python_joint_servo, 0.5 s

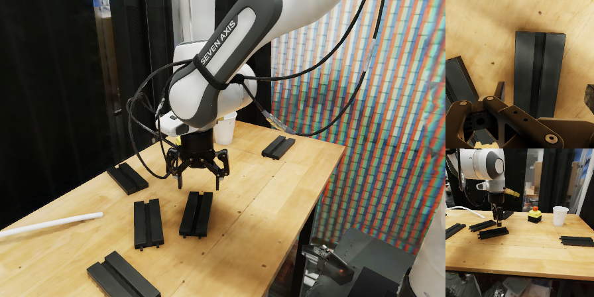R joints -2 9 4 -134 1 141 -124, 512 24 65, -2 3 -100, -80 -60 0, 88. Camera 66 455 508, 57 -67 -47, -76 -65 0
arm.servo_j([-0.040, 0.155, 0.076, -2.336, 0.016, 2.468, -2.172])
arm.gripper.move(0.088)

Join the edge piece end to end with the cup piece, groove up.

arm.servo_j([-0.012, 0.141, 0.084, -2.389, -0.021, 2.525, -2.108])
